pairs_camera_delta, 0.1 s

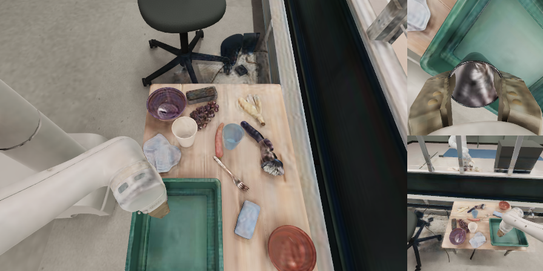R -135 186 629, 0 46 89, 63 69 -36, 87. Camera 792, 1 -45 -89

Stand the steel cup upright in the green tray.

position x=-8 y=+26 z=+41 rotation rx=+0.0 ry=+0.2 rz=+1.5 grip=-41
